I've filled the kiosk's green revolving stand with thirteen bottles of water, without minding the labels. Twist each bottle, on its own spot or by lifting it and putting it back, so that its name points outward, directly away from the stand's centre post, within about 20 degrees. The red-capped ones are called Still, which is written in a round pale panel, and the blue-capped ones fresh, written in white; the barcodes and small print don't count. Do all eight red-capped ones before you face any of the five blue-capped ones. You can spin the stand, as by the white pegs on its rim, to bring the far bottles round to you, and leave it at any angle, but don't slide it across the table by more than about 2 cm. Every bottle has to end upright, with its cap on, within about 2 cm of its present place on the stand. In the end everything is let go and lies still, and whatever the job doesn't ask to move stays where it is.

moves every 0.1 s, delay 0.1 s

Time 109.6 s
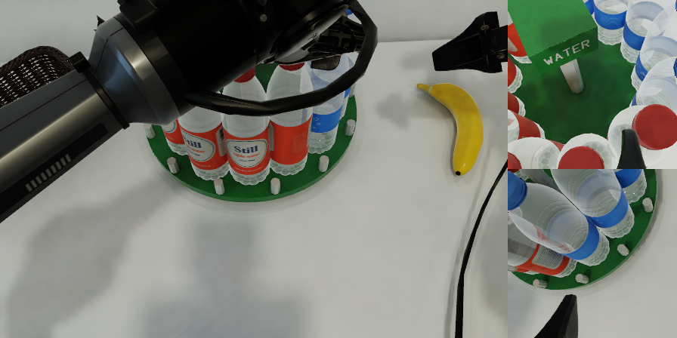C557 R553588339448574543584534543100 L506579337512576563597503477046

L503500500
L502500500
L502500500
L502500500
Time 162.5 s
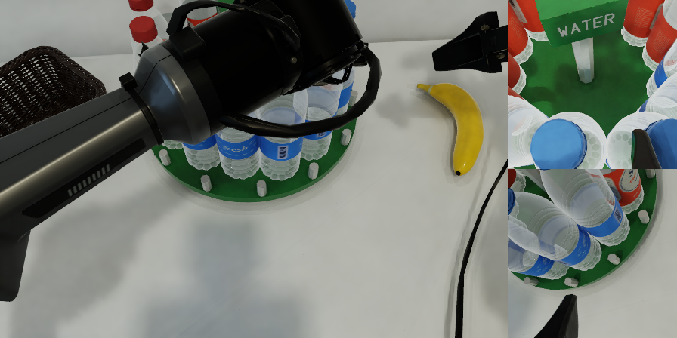C557 R553588339448574543584534543100 L504587339503576565600501494029

L498504501499499501490
L498504501499499501490
L498504501499500501490
L500489505502504500490
L503474510505509500490
L505471509505517499490
L506468508505524499490
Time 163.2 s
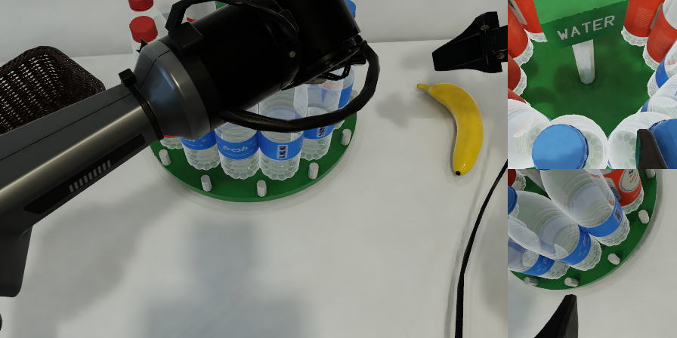C557 R553588339448574543584534543100 L504587340505577563599502489029

L506468507506527497490
L506468505507529496490
L506468504509529495490
L506467503510529495490
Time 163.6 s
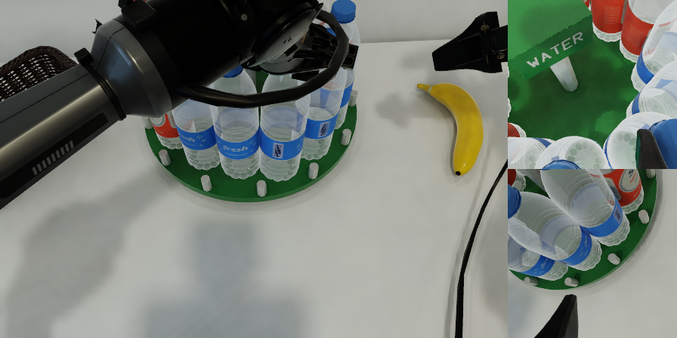C557 R553588339448574543584534543100 L505587340521580556593502462029

L506467502510528494490
L506467502510528494490
L506467502510528494490
L506467502510528494490
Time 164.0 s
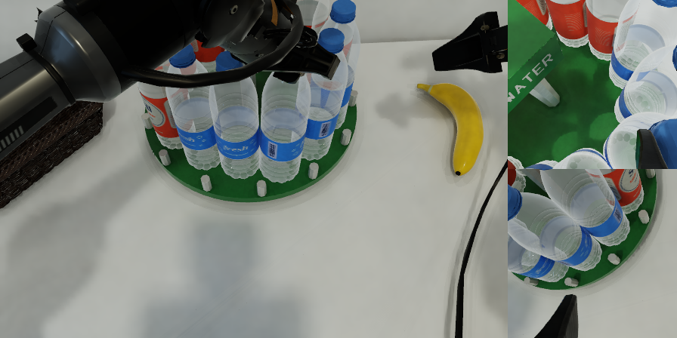C557 R553588339448574543584534543100 L506587340537580546578500438029

L506467502510527494490
L505467501510527493490
L505468501510526493490
L505469501509526493490
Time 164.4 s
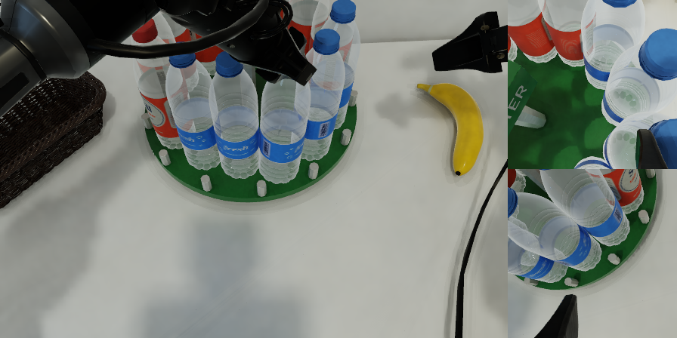C557 R553588339448574543584534543100 L505587339550580532556498417029

L506469501509526493490
L506469500508526493490
L507470499508526493490
L507470498507525493490
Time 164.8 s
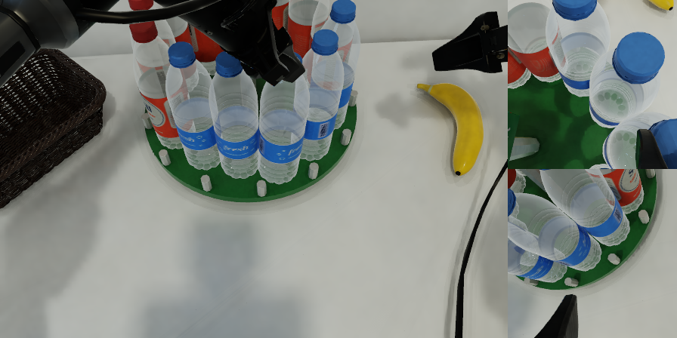C557 R553588339448574543584534543100 L505587338558580515530497405029

L506470498507517493490
L506471498507509492490
L506479500507506492490
L506487502507507492490
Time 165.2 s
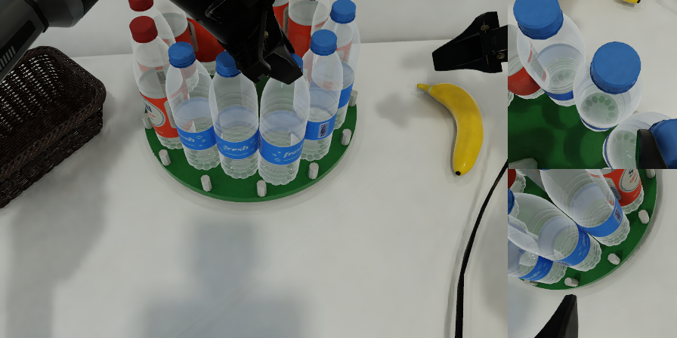C557 R553588339448574543584534543100 L505587337560580506515497401029

L506487501506506493490
L504491501505504495519
L503496500504503496519
L501499500503502497512
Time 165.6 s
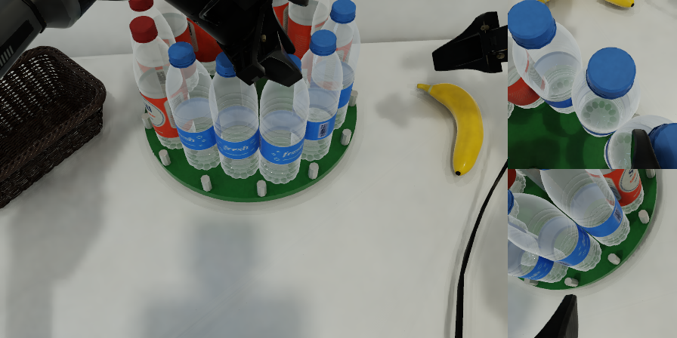C557 R553588339448574543584534543100 L506588337562578505509499400046

L500500499502501498500
L500499499502501498500
L501496500
L498493501503494498500
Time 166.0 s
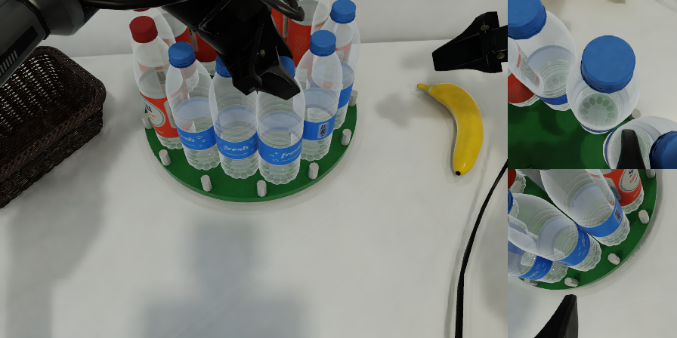C557 R553588339448574543584534543100 L505591336561579503507498400047

L496491502503488497500
L496490503503488497500
L499490503503486497500
L501491502503484497500
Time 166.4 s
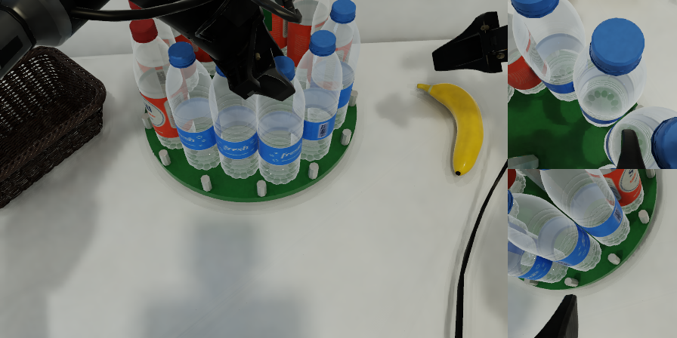C557 R553588339448574543584534543100 L503591337560579511519499402047

L503491502503481497500
L503491502503480497500
L502491502502486498500
L501492501502492498500
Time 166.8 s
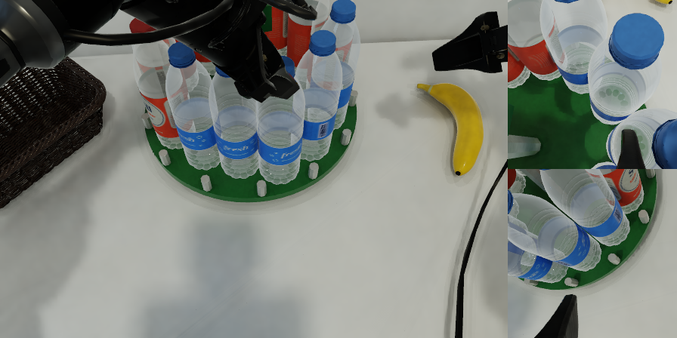C557 R553588339448574543584534543100 L503590337557579523537500407047

L501493500502497498500
L501493500502499498500
L501493500
L502493500
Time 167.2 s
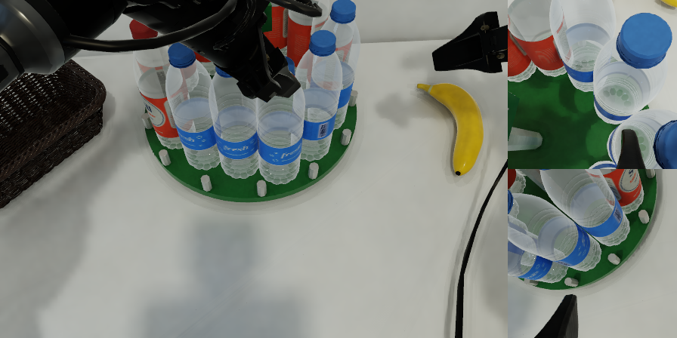C557 R553588339448574543584534543100 L503590337557579524539500408047

L501493500
L502495500
L502496500
L501498500
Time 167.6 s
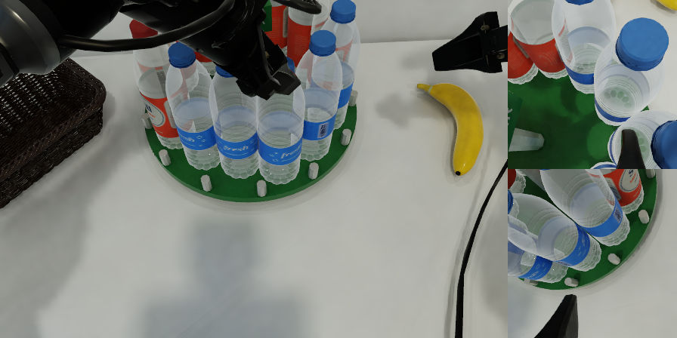C557 R553588339448574543584534543100 L503589337557578526540501408047

hold
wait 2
L501500500501500498500
L501500500501500497500
L502499498501500497500
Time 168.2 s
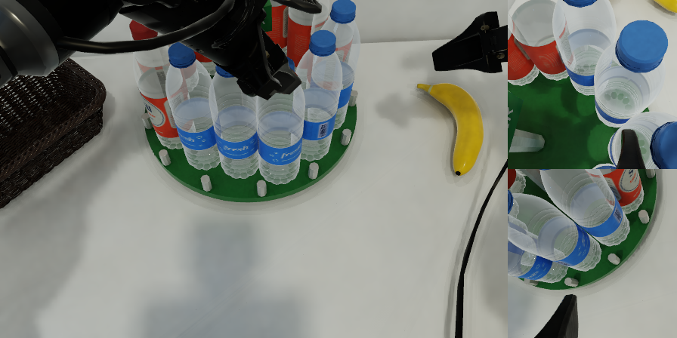C557 R553588339448574543584534543100 L503589337558577526540501408047

L502499496
L501499497501500498472
L501499498501501499472
L501499499501501499484
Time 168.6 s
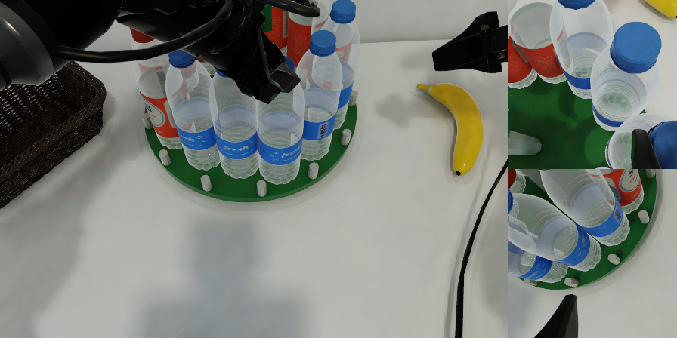C557 R553588339448574543584534543100 L504589336560575527541501409030

L501499499500501500490
L500500499500500500490
L500499499500500500490
L504485503502503497490
L508469506503505495490
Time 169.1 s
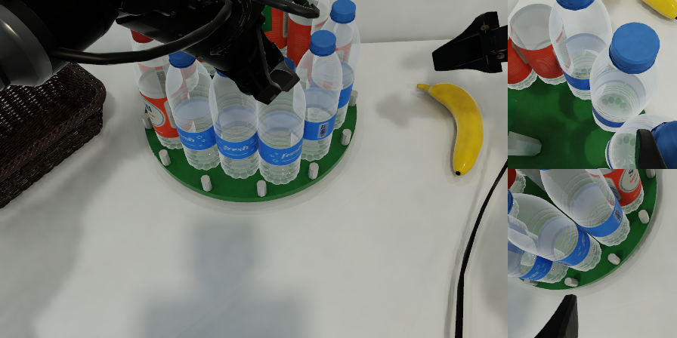C557 R553588339448574543584534543100 L504589336560575527540501408030

L509467506503511496490
L507465505503516495490
L505470504504519495490
L504477503504521496490
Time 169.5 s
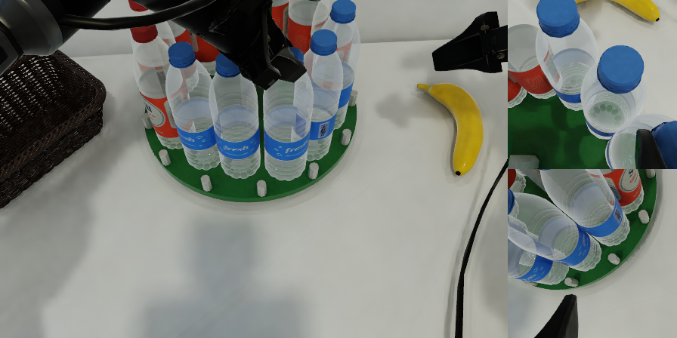C557 R553588339448574543584534543100 L506585337564576515524499403030

L504481502504514496490
L504482502504507496490
L503489502503504495490
L503497502503505495490
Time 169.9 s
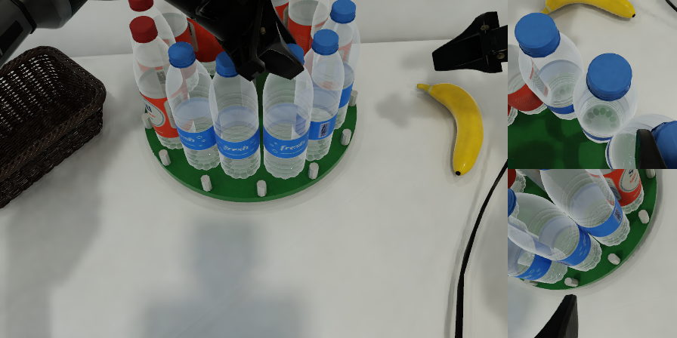C557 R553588339448574543584534543100 L506585337565576506511499401030

L499506501502505498518
L497513499501504500518
L498494501502493499512
L497482501502484499500
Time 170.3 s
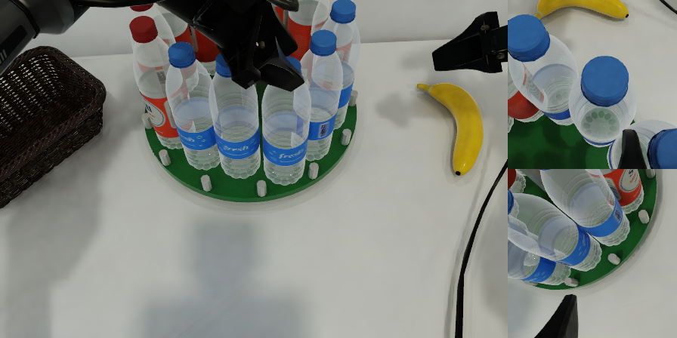C557 R553588339448574543584534543100 L506587336566575505507501400047

L495475507503477498538
L494478510503475498537
L492489517502474498523
L490497522502473498505
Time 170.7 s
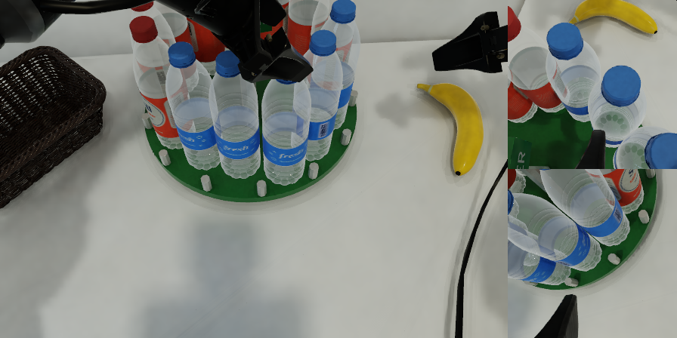C557 R553588339448574543584534543100 L505579339565572525532504405083

L489500524502473498500
L488501525503473498500
L488500525503474498500
L488500525504474498500
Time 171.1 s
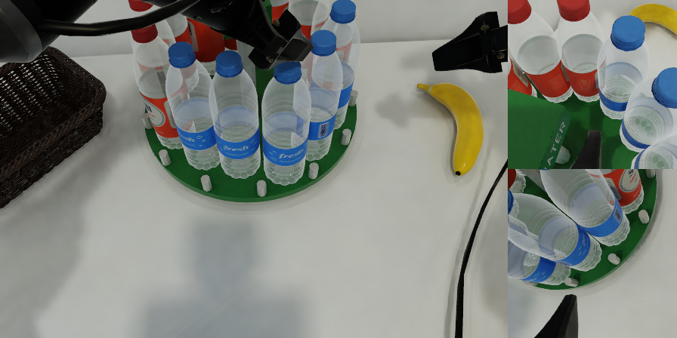C557 R553588339448574543584534543100 L502579346556569545558505419084

L488500525504474498500
L488499525504473498500
L488499525504473498500
L488500526504473497500
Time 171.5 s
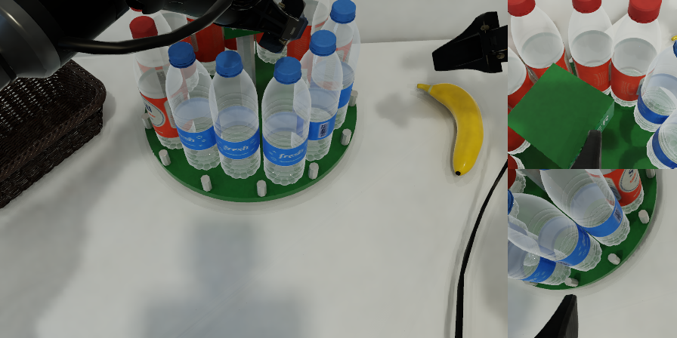C557 R553588339448574543584534543100 L499579353542566562579506439084

L489501528504474497500
L489500528505475498500
L492499520504482499500
L491501517502483500500
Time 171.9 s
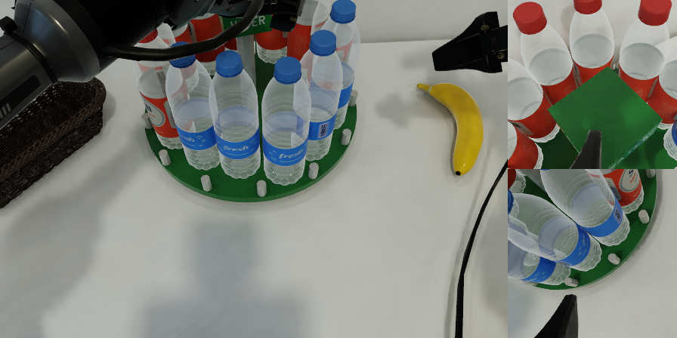C557 R553588339448574543584534543100 L497578360527562574592504462084

L491501515502484500500
L491502515502484500500
L492502513501487500500
L492502512502486501500
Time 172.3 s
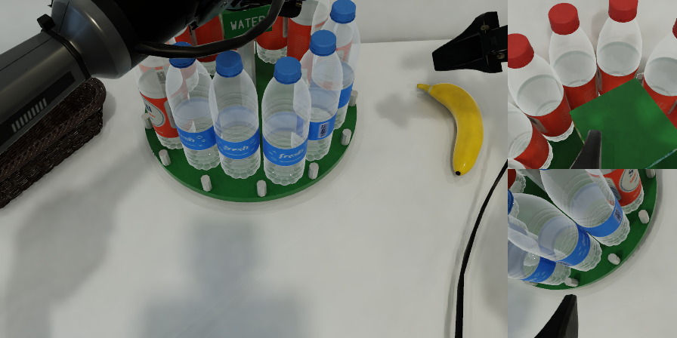C557 R553588339448574543584534543100 L495578364517560578597503476084

L492501511502483500500
L492501511502482500500
L492501510503479500500
L491501510503476500500
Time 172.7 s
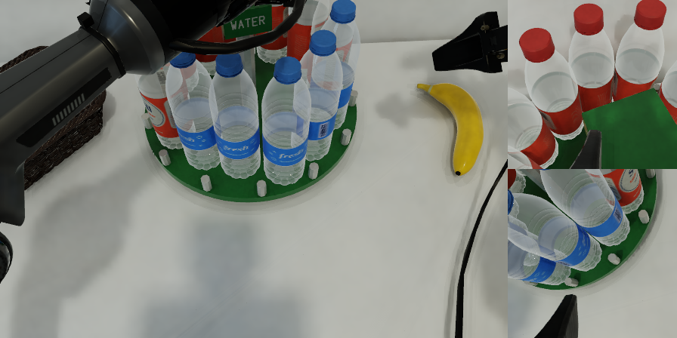C557 R553588339448574543584534543100 L494579366505559581600502493084

L492501507503482500500
L492501504502489501500
L493500503501494502500
L495499503501496502500
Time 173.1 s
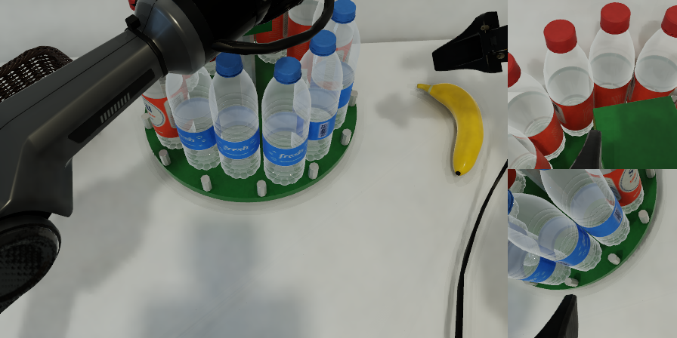C557 R553588339448574543584534543100 L494579367495558581600500506084

L495499503501497502500
L495500503501498502500
L496500502
L497500502
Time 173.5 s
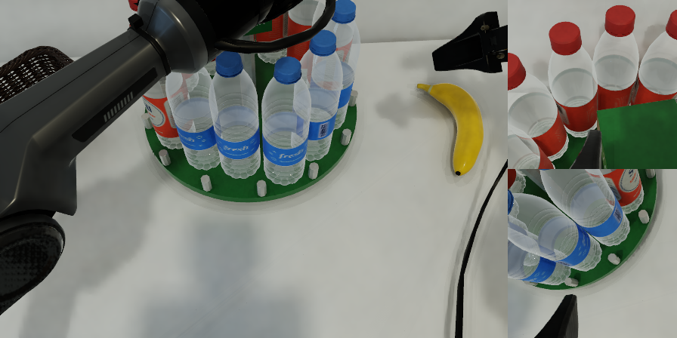C557 R553588339448574543584534543100 L493579368493557582600502508084

L498500501
hold
hold
hold
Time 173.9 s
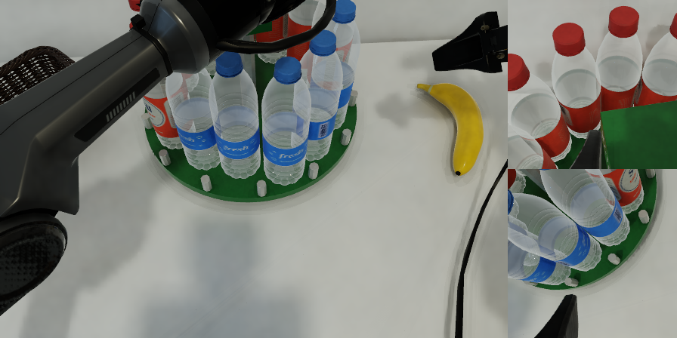C557 R553588339448574543584534543100 L493579368492557582600502508084

L499508504500497500500
L498517508501495500500
L498523510501493500500
L498525510501492500500
L498522506500493500500
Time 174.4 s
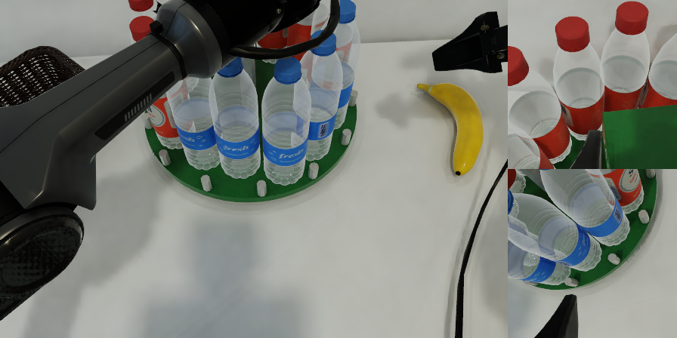C557 R553588339448574543584534543100 L492584371487556582599501515084

L498519502500494500500
L498513500500496500500
L499510499
L500507498499499500471
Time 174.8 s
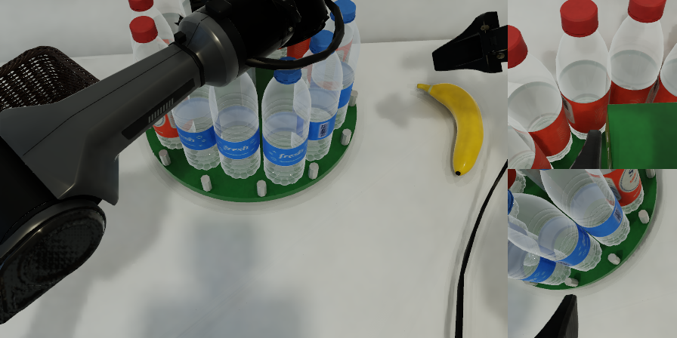C557 R553588339448574543584534543100 L492588372483555582598500520084

L500505498499499501471
L501504498499500501484
L504504498499501500492
L504504498499501500492
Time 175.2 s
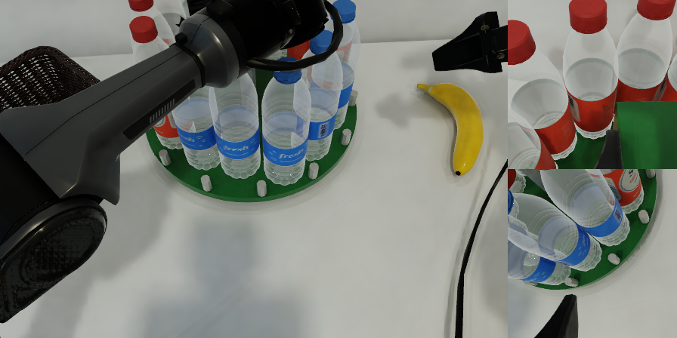C557 R553588339448574543584534543100 L491589372481555581598501522064

L503504498499501500492
L504504498499503500490
L503504498499506500490
L503504498499512501490
L504503498499516500490
L504503498499521500490
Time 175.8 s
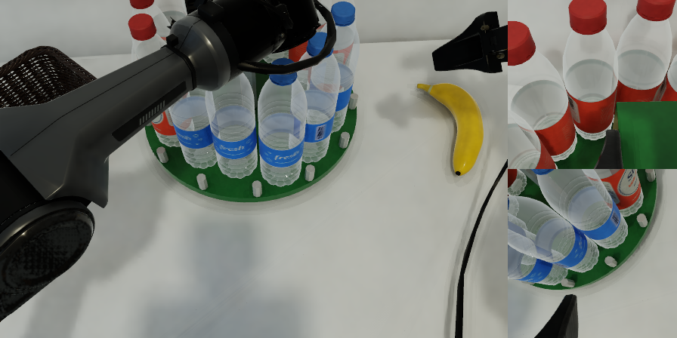C557 R553588339448574543584534543100 L491589372488554583599501514064

L504503498499523501490
L503503498499525501490
L503502498498525501490
L502503498498526502490
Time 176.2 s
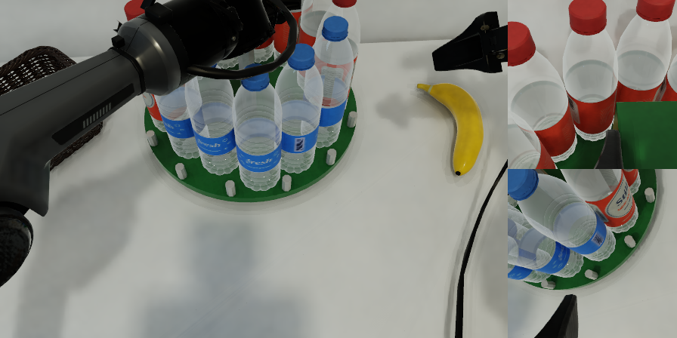C557 R553588339448574543584534543100 L491589372509554583599501489064

L502503497499526502490
L502503497500526502490
L501503497500525502490
L501503497500525502490
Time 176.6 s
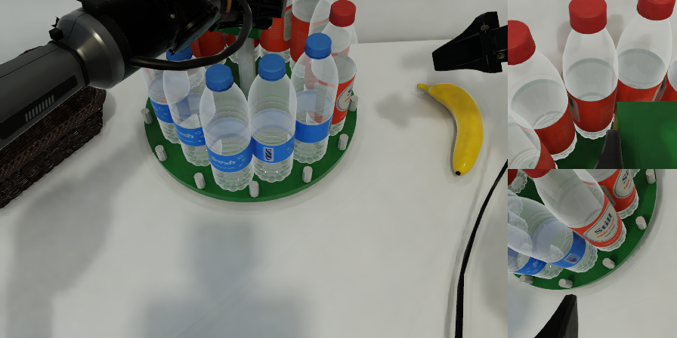C557 R553588339448574543584534543100 L492589372532555577592501461064

L500503496500525502490
L500503496500522502490
L500504496500519502490
L500504496499515502490
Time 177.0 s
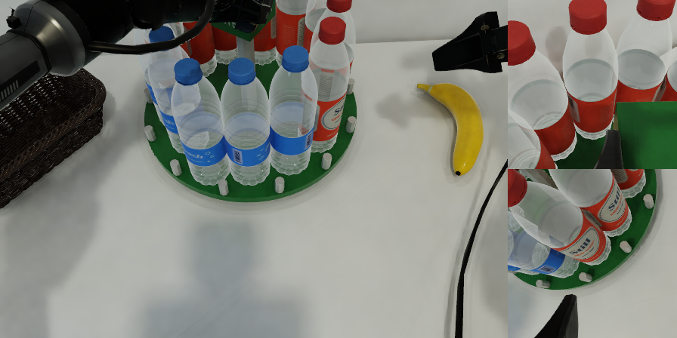C557 R553588339448574543584534543100 L493588372549555568581501441064

L500503496499511502490
L499503497499508502521
L499503497499505502521
L498502498499503501513
